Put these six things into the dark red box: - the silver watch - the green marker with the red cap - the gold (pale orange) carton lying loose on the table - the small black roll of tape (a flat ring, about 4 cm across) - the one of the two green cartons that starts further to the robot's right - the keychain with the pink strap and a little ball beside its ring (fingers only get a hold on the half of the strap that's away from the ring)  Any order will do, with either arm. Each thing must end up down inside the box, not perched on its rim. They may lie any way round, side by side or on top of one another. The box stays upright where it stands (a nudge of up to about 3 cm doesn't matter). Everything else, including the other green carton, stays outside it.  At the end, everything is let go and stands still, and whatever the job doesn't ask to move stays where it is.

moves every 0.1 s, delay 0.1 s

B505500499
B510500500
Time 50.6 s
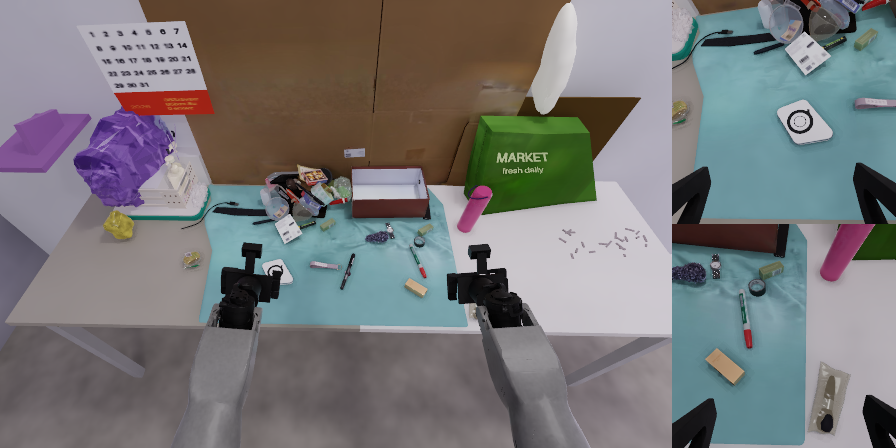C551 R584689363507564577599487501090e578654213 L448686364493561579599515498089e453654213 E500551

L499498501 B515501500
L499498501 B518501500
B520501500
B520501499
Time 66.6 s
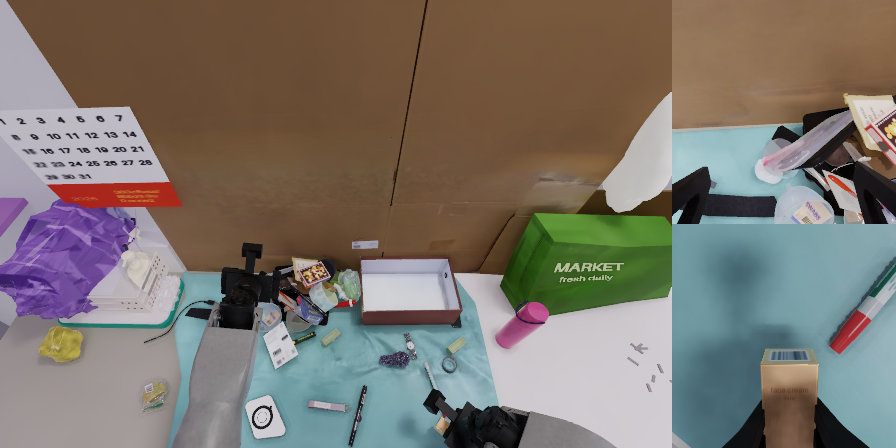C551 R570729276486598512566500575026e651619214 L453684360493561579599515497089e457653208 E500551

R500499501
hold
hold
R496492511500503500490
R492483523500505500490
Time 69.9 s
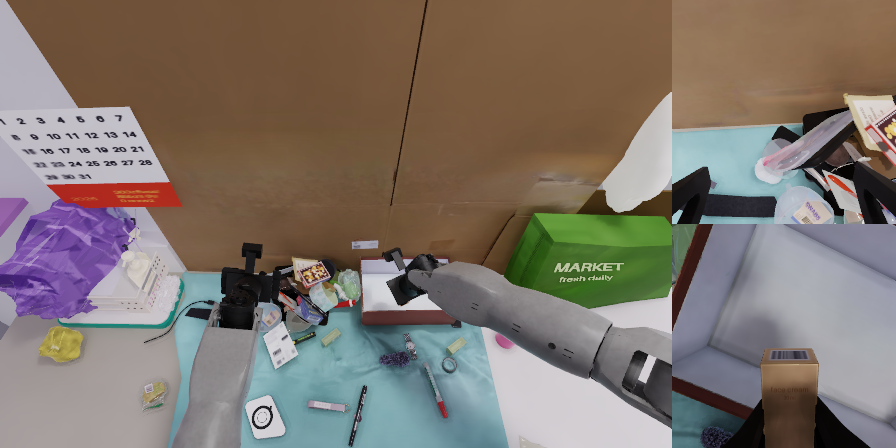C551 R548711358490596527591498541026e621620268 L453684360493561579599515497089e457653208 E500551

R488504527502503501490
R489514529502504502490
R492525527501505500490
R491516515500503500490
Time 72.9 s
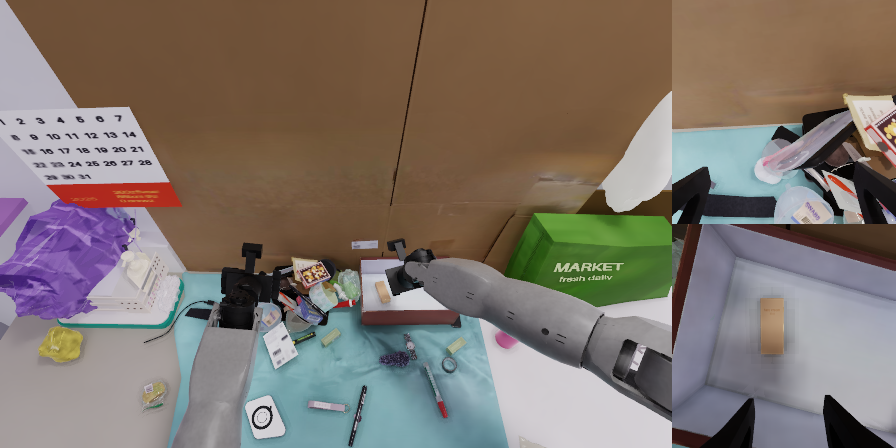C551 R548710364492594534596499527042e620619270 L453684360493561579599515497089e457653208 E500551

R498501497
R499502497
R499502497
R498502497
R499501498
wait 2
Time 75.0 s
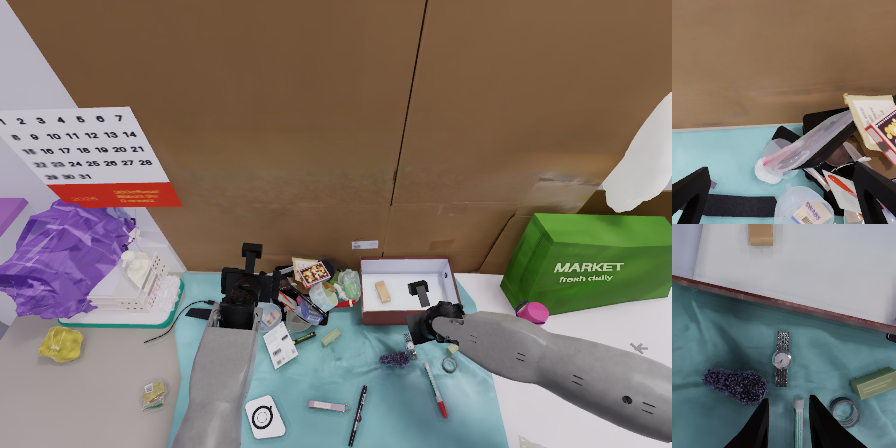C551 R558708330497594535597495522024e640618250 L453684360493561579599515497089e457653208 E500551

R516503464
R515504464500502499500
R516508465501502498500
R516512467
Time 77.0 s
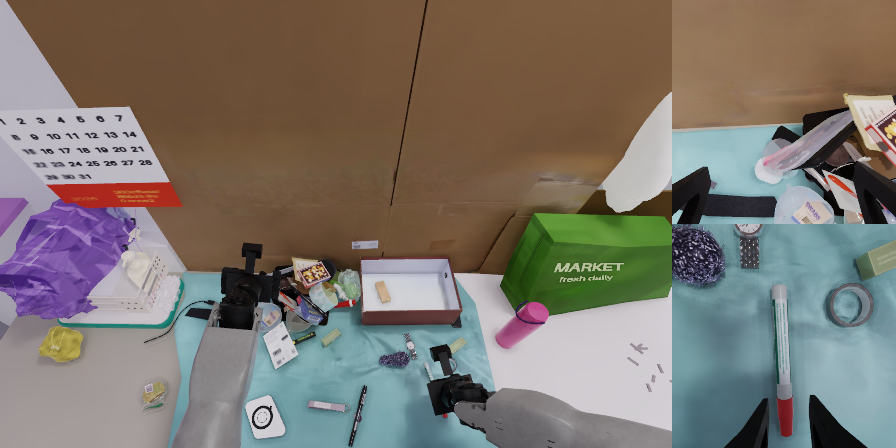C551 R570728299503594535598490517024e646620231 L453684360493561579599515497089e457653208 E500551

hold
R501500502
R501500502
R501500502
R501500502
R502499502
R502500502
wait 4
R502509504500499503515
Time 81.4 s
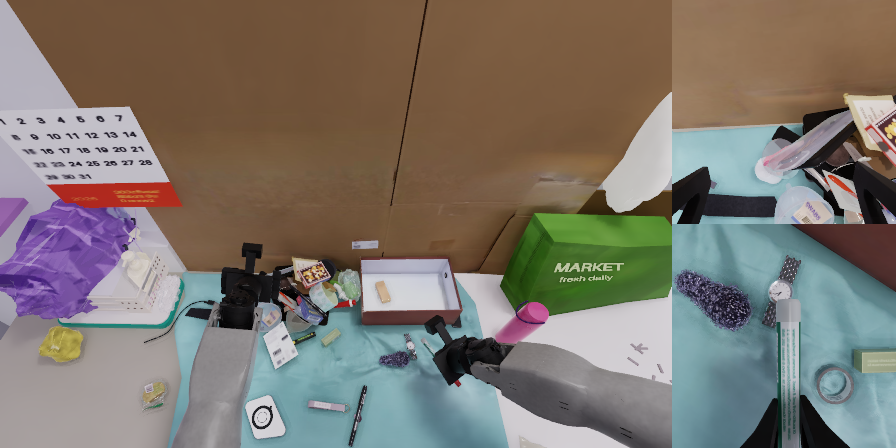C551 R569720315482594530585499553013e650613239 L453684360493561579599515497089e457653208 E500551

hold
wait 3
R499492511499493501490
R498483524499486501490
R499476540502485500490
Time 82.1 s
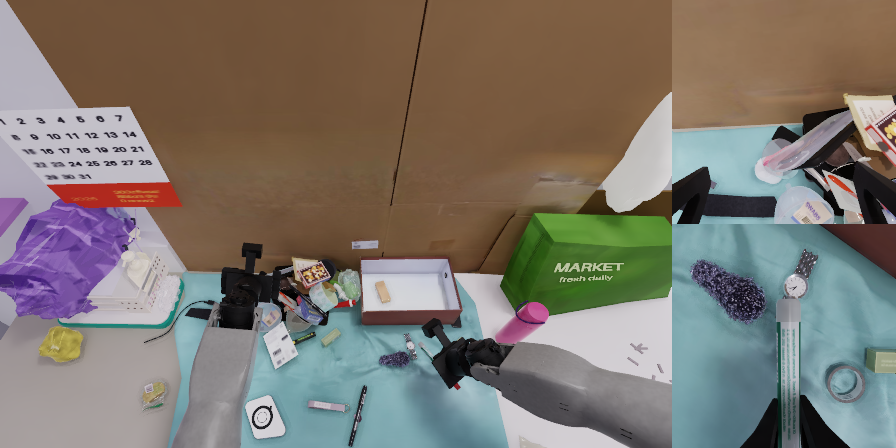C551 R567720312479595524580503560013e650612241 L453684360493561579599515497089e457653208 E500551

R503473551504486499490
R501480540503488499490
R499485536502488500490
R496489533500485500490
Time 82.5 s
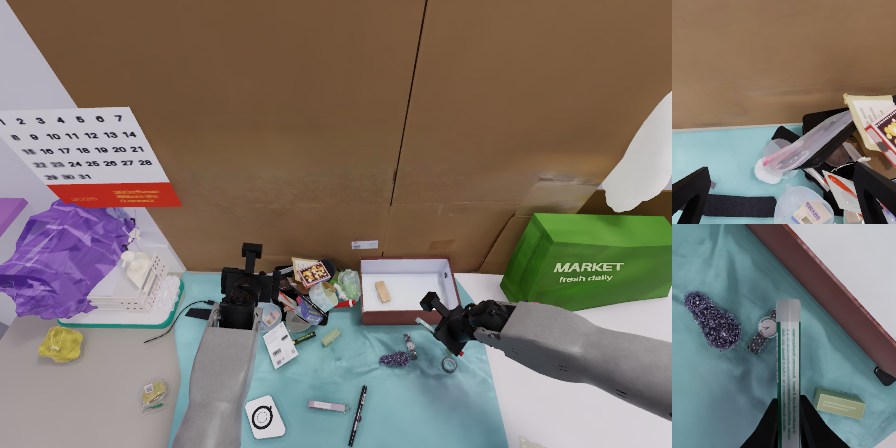C551 R568712328475594523567500574013e650606251 L453684360493561579599515497089e457653208 E500551

R497490532501488500490
R497485541503489500490
R496486543502486501490
R497488540502488500490
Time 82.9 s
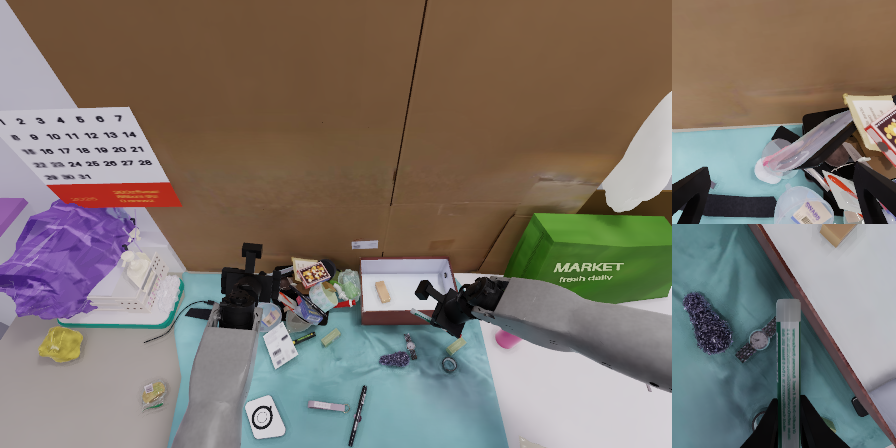C551 R568710338470594516551502586013e646603261 L453684360493561579599515497089e457653208 E500551

R496493539502488500490
R495498539501485500490
R496501534501487500490e477507518
R494505534502488501490e473513515
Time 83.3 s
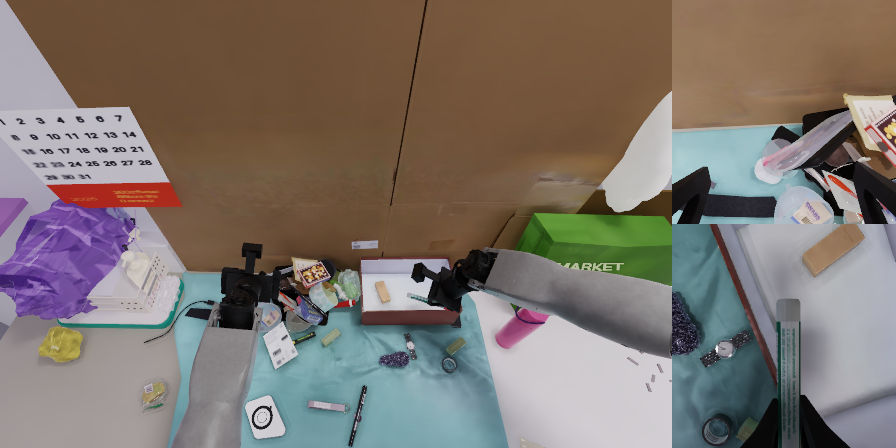C551 R568709351469594510533501594013e639600272 L453684360493561579599515497089e457653208 E500551

R493515530501486501490
R499520520499488499490
R493519520500487500490
R493524521500485501490e456520514
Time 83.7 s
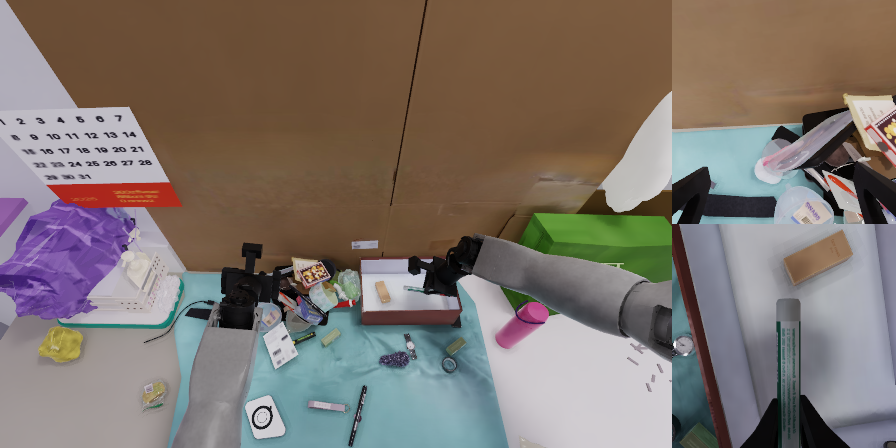C551 R568716360467594504515501599013e627605278 L453684360493561579599515497089e457653208 E500551

R496520522501488499490e457520510
R492526511500494501490
R493536502499495501490
R497539501499497499490
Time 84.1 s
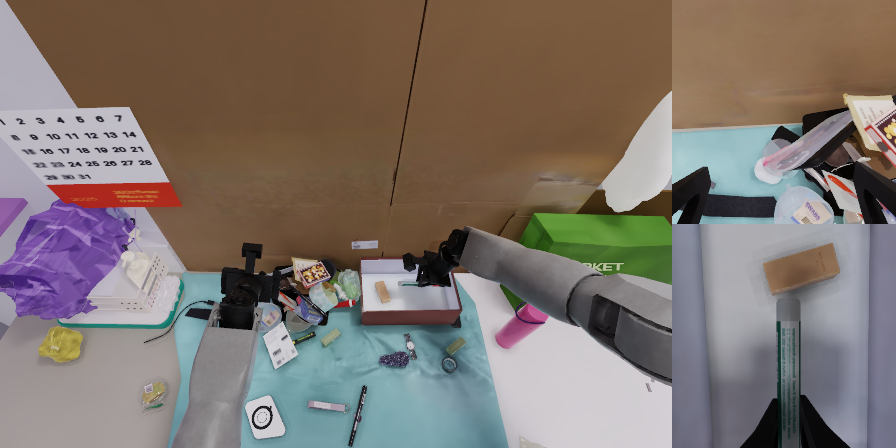C551 R567723370465594501501499600013e611611283 L453684360493561579599515497089e457653208 E500551

R495535500
R492532502
R492525501e433520501
R494521500e456520500
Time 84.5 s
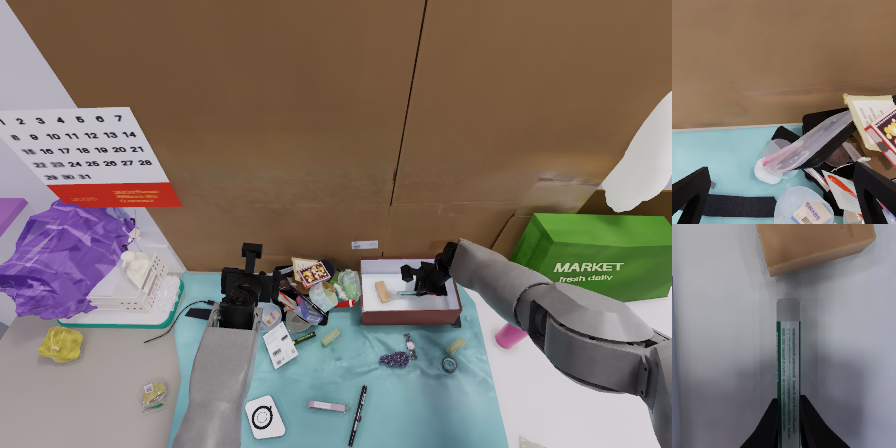C551 R568736370466594500499500600013e592618284 L453684360493561579599515497089e457653208 E500551

R494516497499500501517e479514500
R497511494499500501517 L499503500
R503502500500500499514 L499502500
R507497505 L499502500
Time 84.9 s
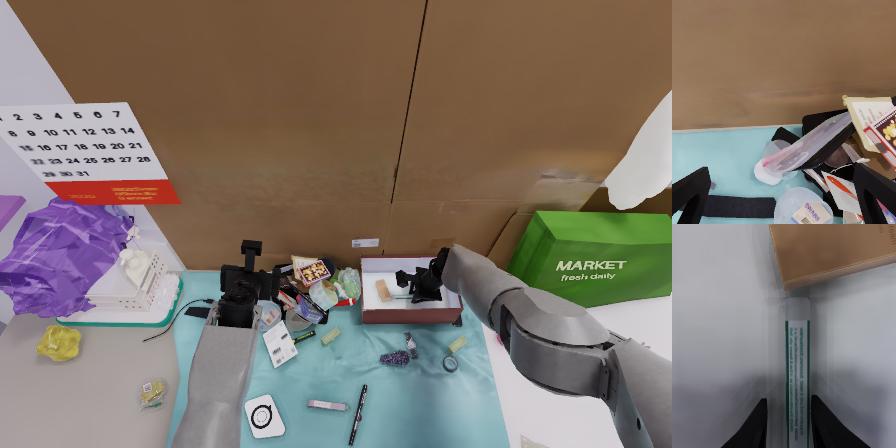C551 R559742368466594498497502600027e577622285 L448683360492560579599515498089e453655208 E500551

R506497506e495500502
R502499504e491502501
R498502499
R496491495
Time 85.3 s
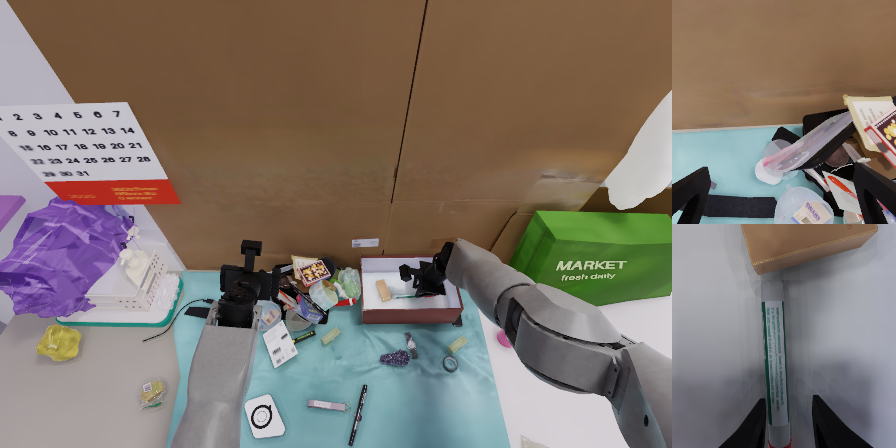C551 R561739372466594500499499600028e580621286 L448683360492560579599515498089e453655208 E500551

R498477497
R507466498e576483497
R516464498e570480496
R516455497e568477495
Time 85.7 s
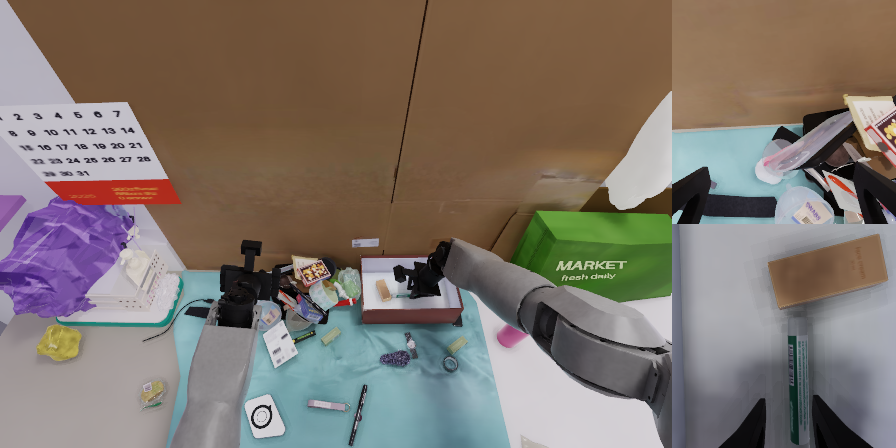C551 R557734369466594498497501600028e594619284 L448683360492561579599515498089e453655208 E500551

R510463498e549482495
R508465490e547484491
R505475489
R508473484
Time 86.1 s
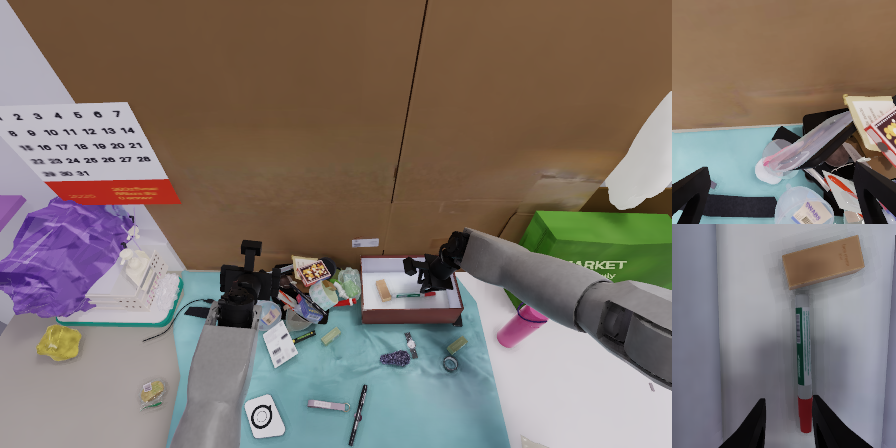C551 R561721366467594499497500600028e613613281 L448683360492561579599515498089e453655208 E500551

R509481488
R508480487
R511479489
R504484493
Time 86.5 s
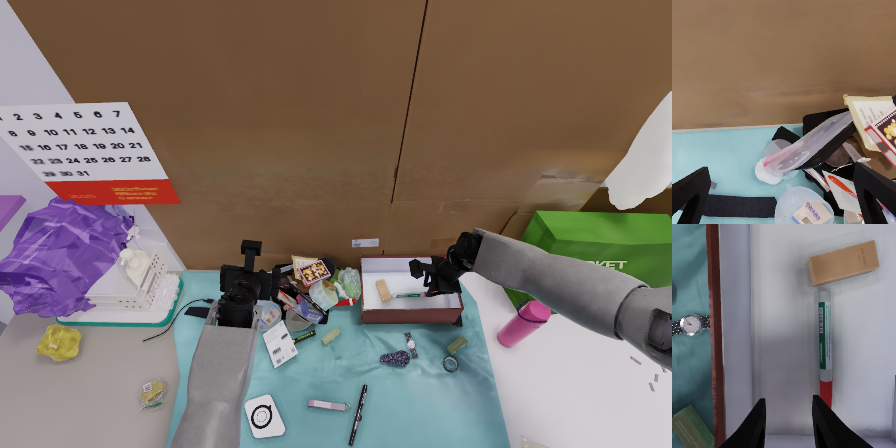C551 R563714359467594498498501600028e624609277 L448683360492561579599515498089e453655208 E500551

R504493501
R502499503
R498500501
hold
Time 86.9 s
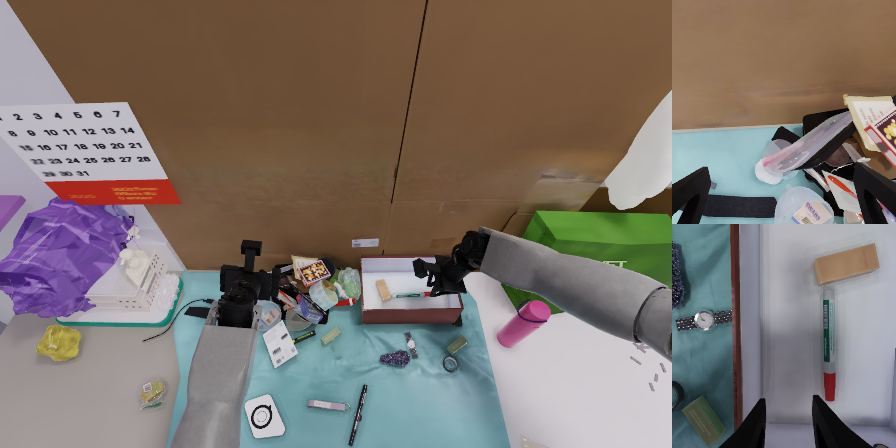C551 R564711358467594498497501600028e628607276 L448683360492561579599515498089e453655208 E500551

hold
hold
R504499490500498498537
R508499478501496496537
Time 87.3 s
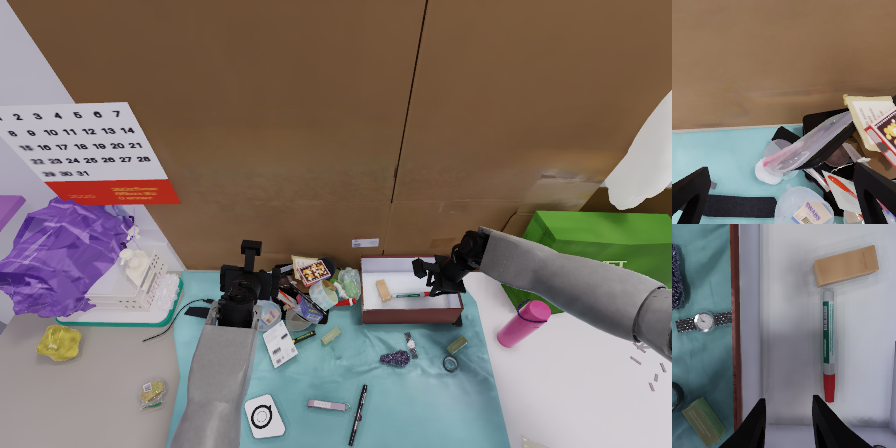C551 R564710358467594498497501600035e628607275 L448683360492561579599515498089e453655208 E500551

R513498470501494494523
R519501465501494492505
R517500470501495493500
R513501470501495494500
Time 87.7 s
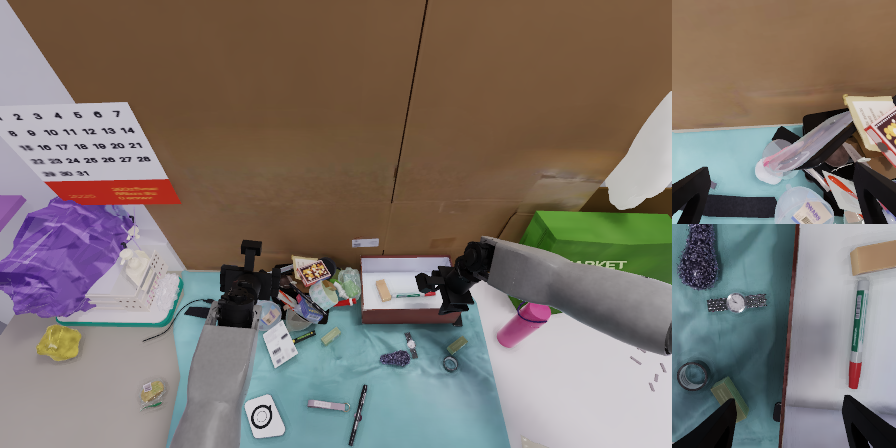C551 R567709347475597497490500599064e635604271 L448683360492561579599515498089e453655208 E500551

R514502468502494494500
R512502468502493494500e517500481
R513508467501494494500e513504480
R514517463500494493500
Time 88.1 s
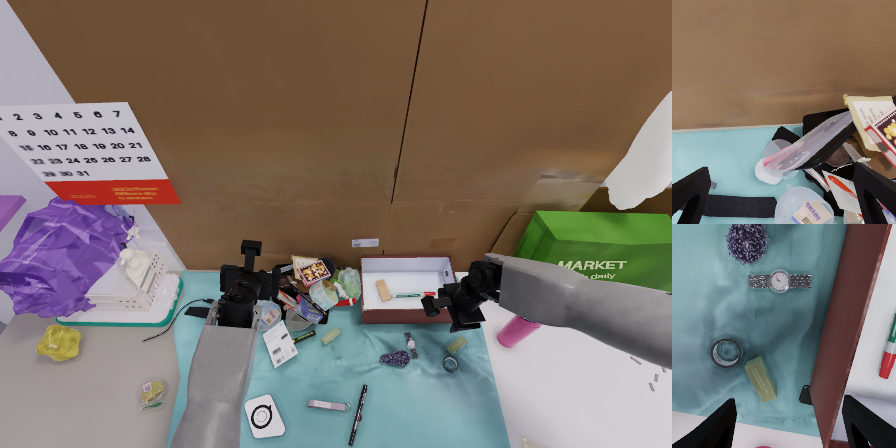C551 R571708336483599499481498598064e642601266 L448683360492561579599515498089e453655208 E500551

R513517466500494493500
R509521473500495494500
R506522483501495495500e498514489
R504521487501495496500e496517489
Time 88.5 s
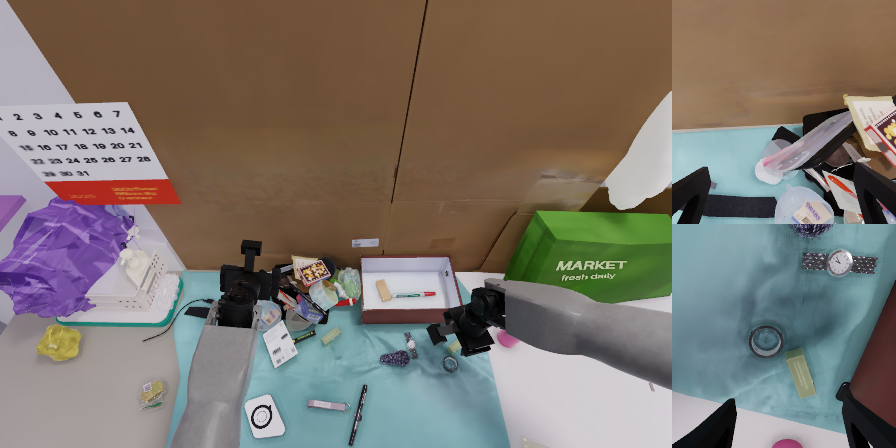C551 R576715324493600498473500596064e645602261 L448683360492561579599515498089e453655208 E500551

R502521485500497497500
R501516486499498498500
R502513493500498498500
R502512498
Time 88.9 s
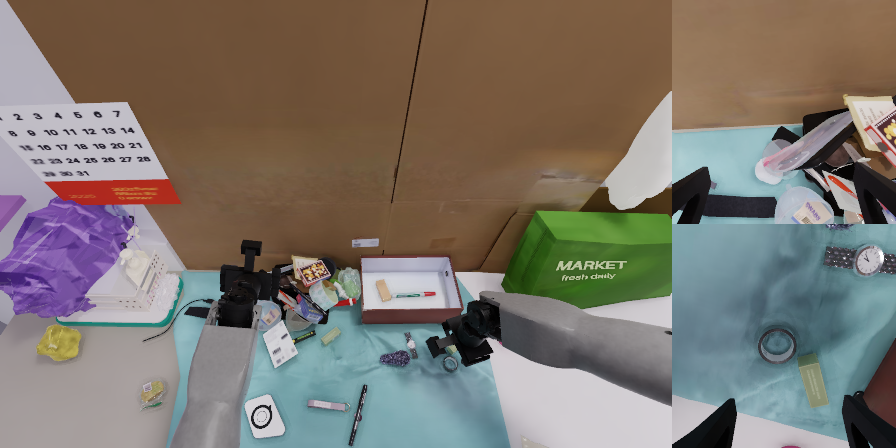C551 R577721320497600499469500595064e643607259 L448683360492561579599515498089e453655208 E500551

R501511500500499498500
R500511498e495512496
R499510499500498499500e495512494
R500514492
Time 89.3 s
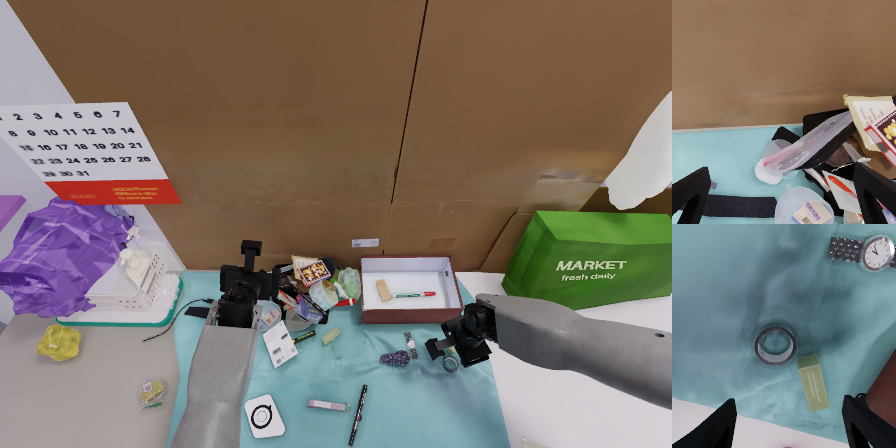C551 R577723322499600501468499595064e642609258 L448683360492561579599515498089e453655208 E500551

R501513493
R501508497
R501505498
R500503498
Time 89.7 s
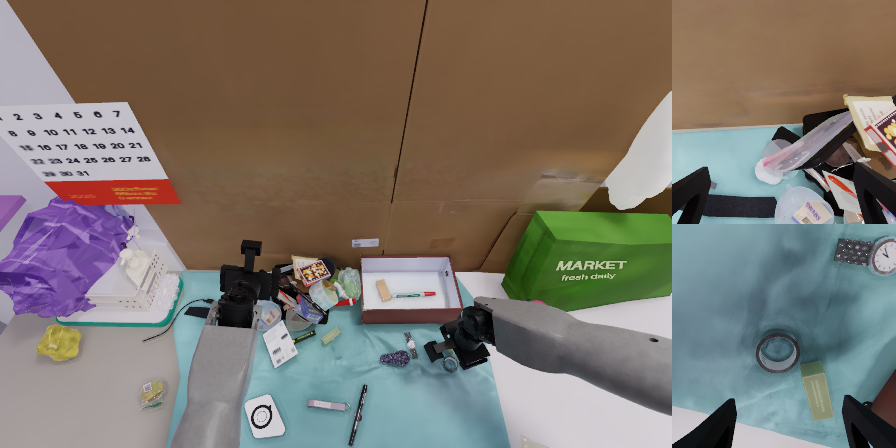C551 R578726321499600499468500595064e641610258 L448683360492561579599515498089e453655208 E500551

R500503498
R500503499
R500503499
R500503499
R500503499
R501503499
R500502498
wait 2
R501502500
R501502499
hold
R501510495502499500500
R501518491504499500500
R501527488504500501500
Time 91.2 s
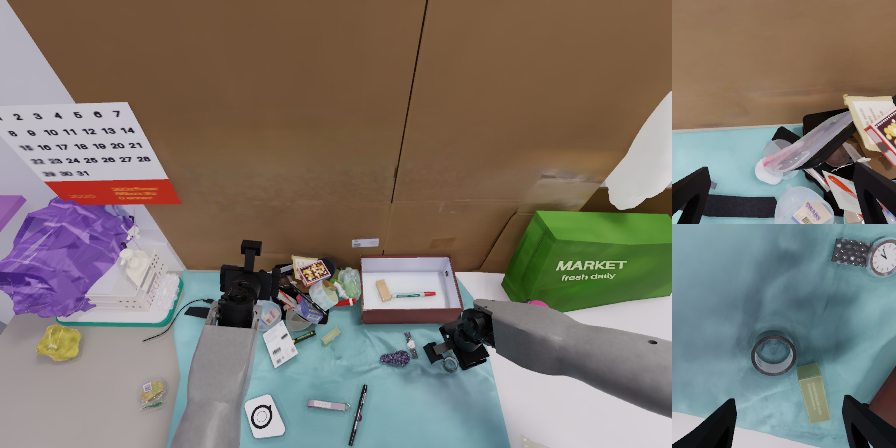C551 R577729321499600504466496594065e640612256 L448683360492561579599515498089e453655208 E500551

R501533490504500502500
R500528495504500501500
R499520498503500501500
R498513500
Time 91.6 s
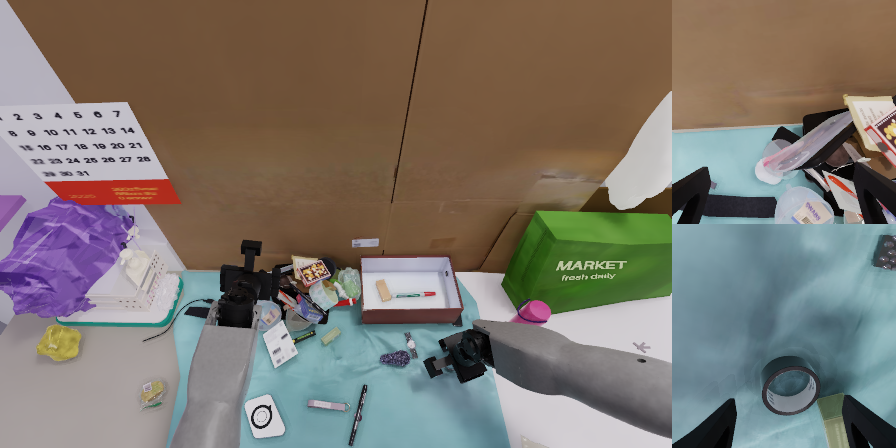C551 R578739318497600509467490594065e638616254 L448683360492561579599515498089e453655208 E500551

R498510501
R499505501500500500460
R499502501500500500460
R500500502500500500460
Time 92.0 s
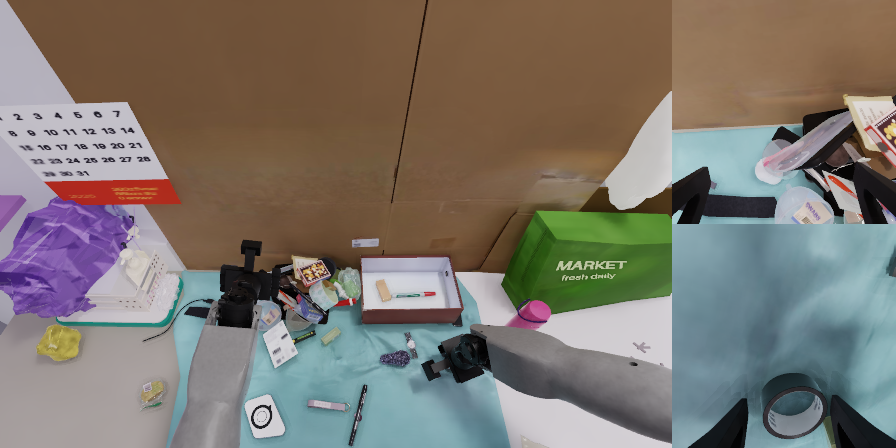C551 R578741318497600509467490594044e637617253 L448683360492561579599515498089e453655208 E500551

R500500502500500500463
R500501501500500500463
R500501501500500500463
R500492501
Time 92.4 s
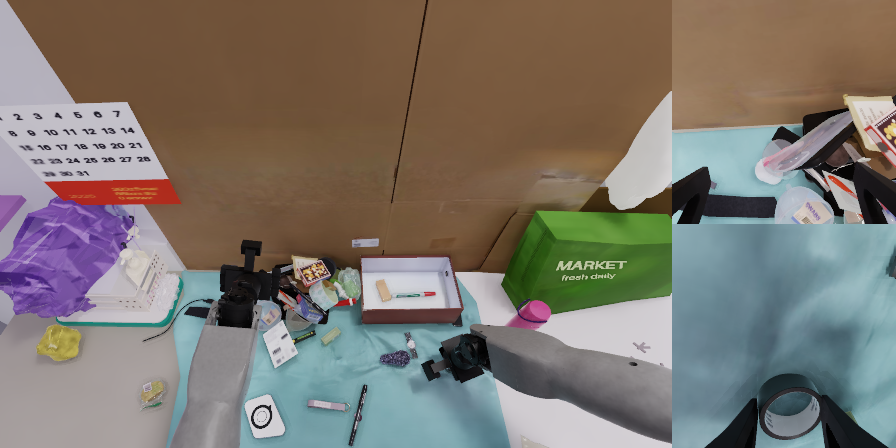C551 R578741318497600509467490594038e637617253 L448683360492561579599515498089e453655208 E500551

R499484502
R500472504501503500490
R503464509501505500490e515488495
R503461515501505500490
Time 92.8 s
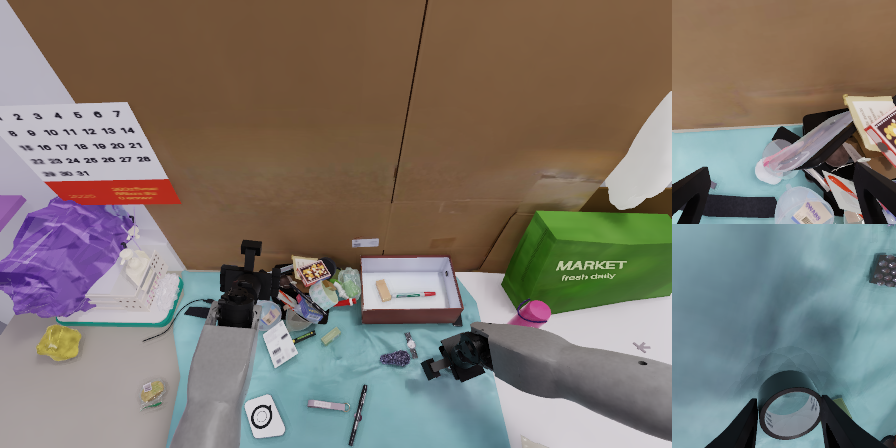C551 R576735317497600509468491594038e640615253 L448683360492561579599515498089e453655208 E500551

R501463519501504500490
R499471518501503500490
R498478517501503500490
R500489509
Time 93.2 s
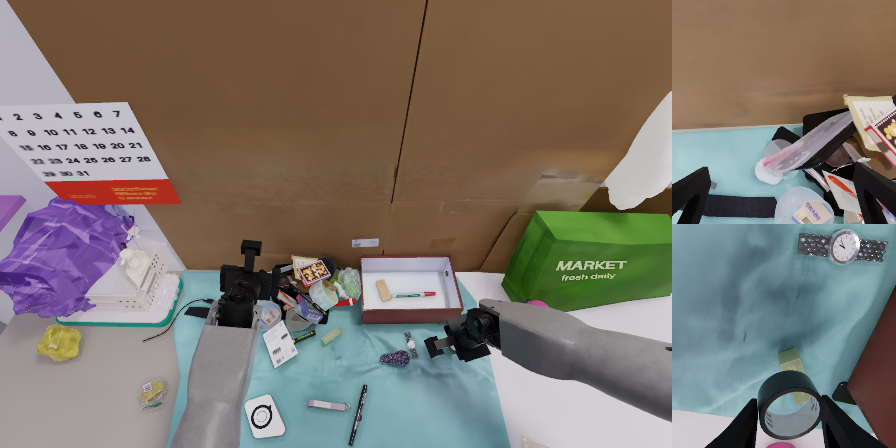C551 R577721325498599511473489596038e643610254 L448683360492561579599515498089e453655208 E500551

R500497502
hold
hold
hold
R498491510500502500490
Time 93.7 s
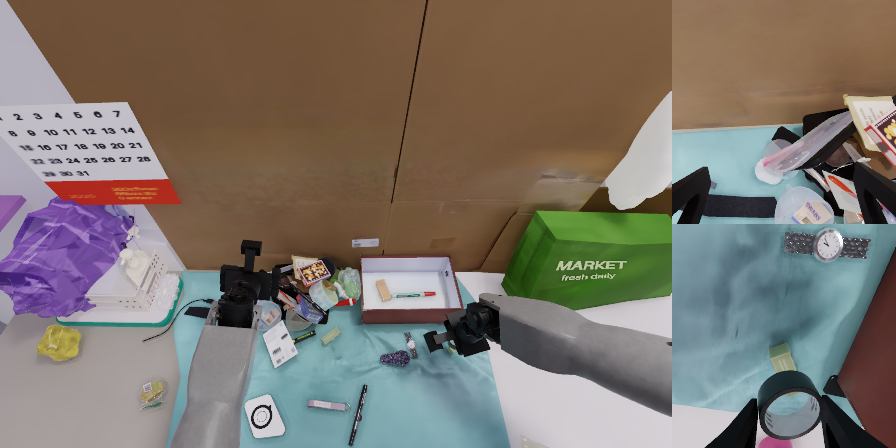C551 R577719326498599511474489596038e643609255 L448683360492561579599515498089e453655208 E500551

R496482522500503501490
R495478534501504501490
R494478541503504500490
R494482538502504500490
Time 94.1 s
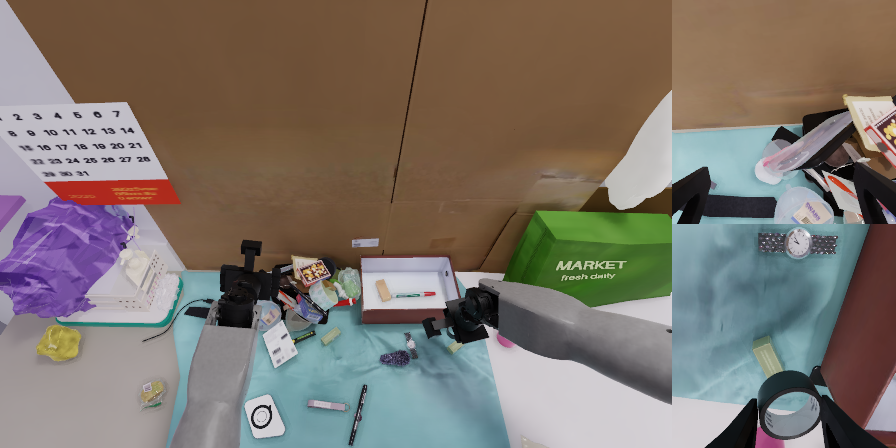C551 R576713334498599511478489597038e642608258 L448683360492561579599515498089e453655208 E500551

R493487536501503501490
R494490537501504500490
R494491538501504500490
R494493525
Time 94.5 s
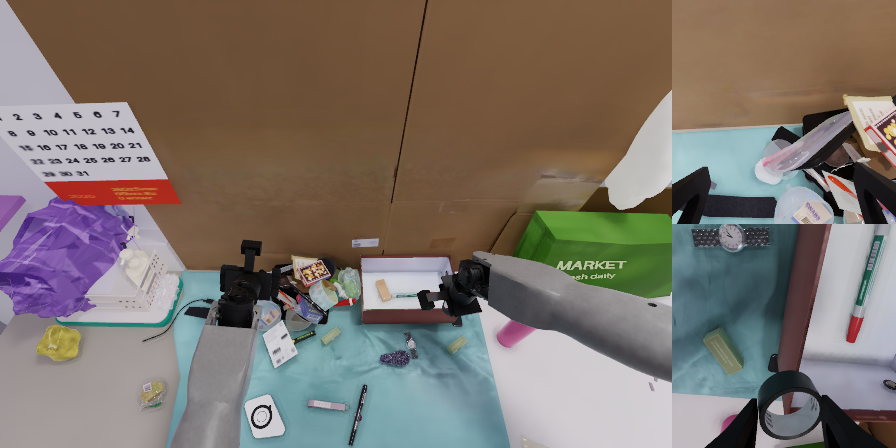C551 R574708348499599512484488598038e637608265 L448683360492561579599515498089e453655208 E500551

R495499526501502500490
R496505531500503500490
R496508538500504500490
R491504523
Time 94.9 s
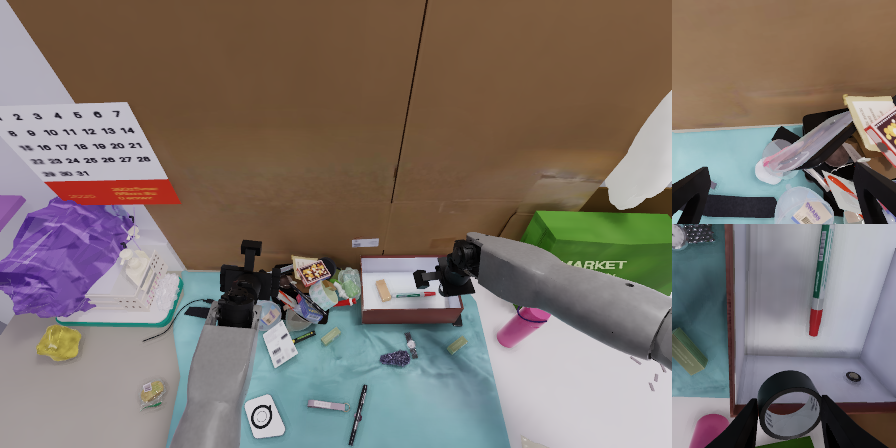C551 R574708360500599513488487598038e630610271 L448683360492561579599515498089e453655208 E500551

R491513518501501501490e479513507
R496524519501503501490e473517507
R500534521500504499490
R495524508
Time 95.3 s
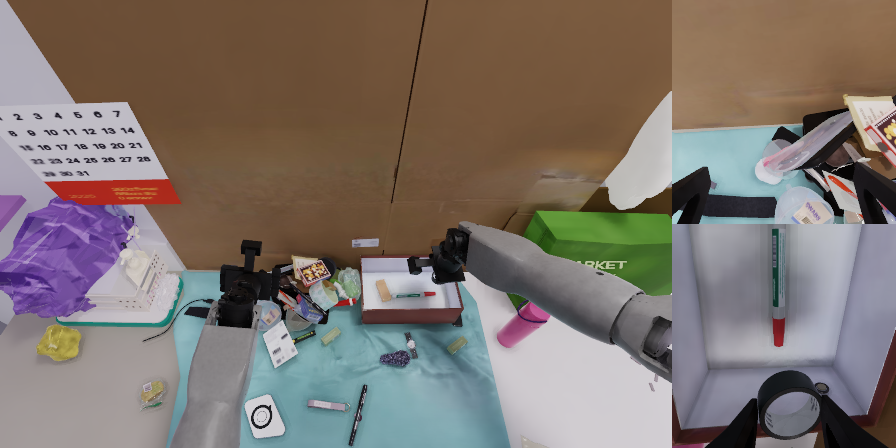C551 R572712370499599515493485599038e621613276 L448683360492561579599515498089e453655208 E500551

R492525504500501500490
R495531506501502501490
R502537506500504500490
R498536501500503500490
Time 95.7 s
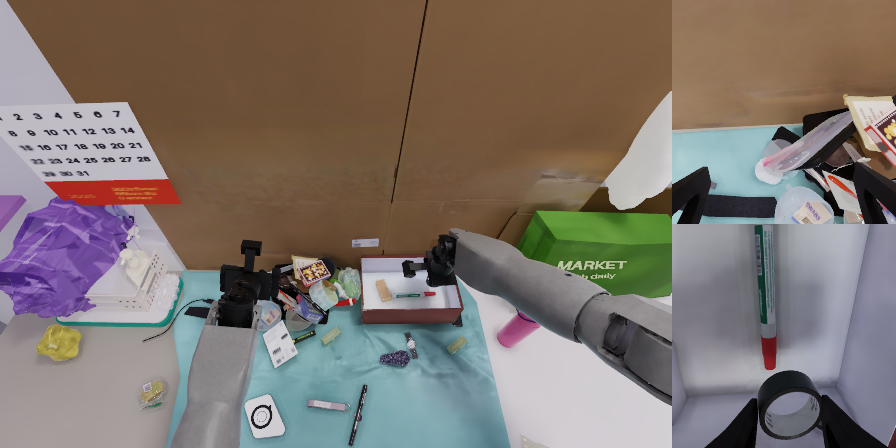C551 R571723373500599515495485599038e611618278 L448683360492561579599515498089e453655208 E500551

R494533500500502500490
R494525499
R496518499
R498509500500500501517
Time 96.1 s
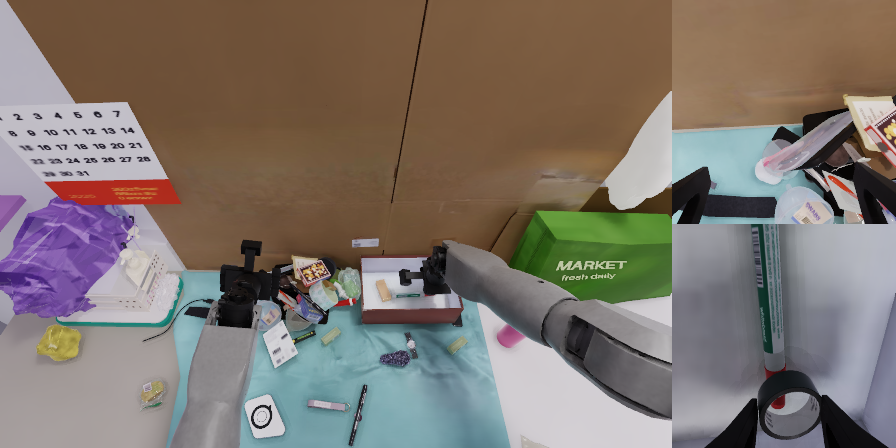C551 R569735373500599515497485599038e601622279 L448683360492561579599515498089e453655208 E500551

R501504500500500500517
R502502501501500500516
R502502501
R503502500
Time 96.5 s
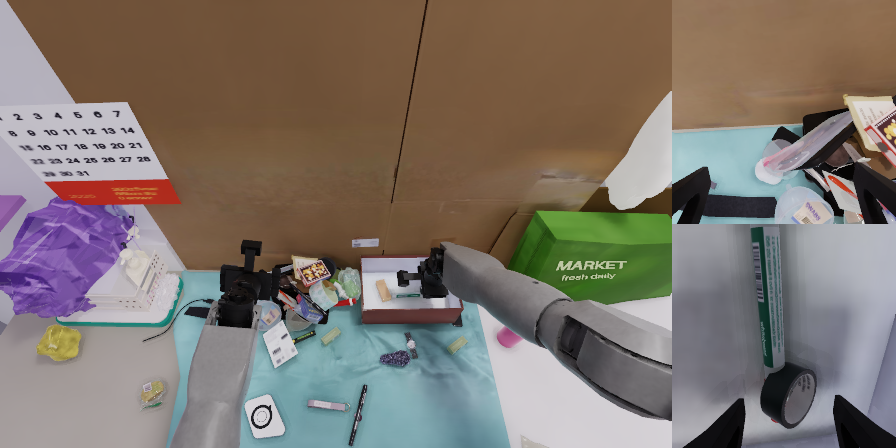C551 R569736373500599515498485599054e599623279 L448683360492561579599515498089e453655208 E500551

R503502499
R503502500
R501491500
R501479500
